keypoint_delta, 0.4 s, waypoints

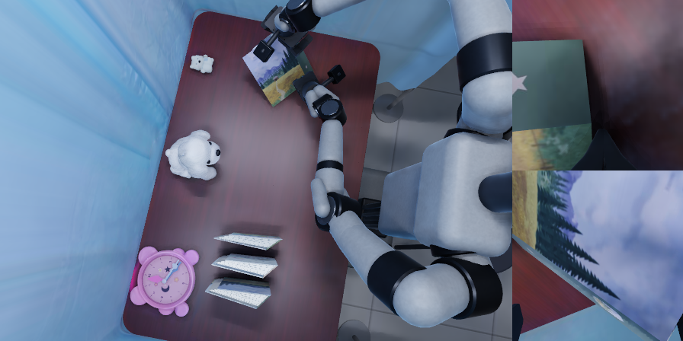R 84 946 521, 11 99 11, -73 0 69, 90. L 149 1072 435, -11 84 54, 54 50 -68, 0. Camera 1085, -1 99 15, 100 1 0

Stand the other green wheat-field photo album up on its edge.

R545460454494502503503500499 L501495499498500501498500501
